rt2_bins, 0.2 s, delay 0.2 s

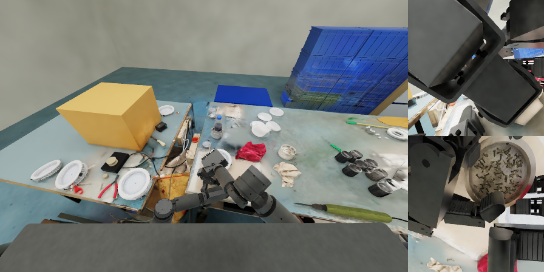R 390 -59 94, -16 -31 -94, -98 16 12, 61, tips -58 -55 143, -78 -131 143, -47 -136 136, -6 -90 64. L 385 -56 93, 94 27 -19, 30 -94 16, 53, tips -58 75 134, -72 152 129, -31 133 120, -11 105 33. Base. Camera 57 1 699, 71 0 -71, 0 -100 0

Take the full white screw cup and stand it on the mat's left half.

0 128 128 128 128 128 128 67 127 136 132 123 120 130 118 109 134 128 128 128 127 128 126 128 130 128 156 129 134 124 126 132 129 122 144 134 128 128 128 128 128 128
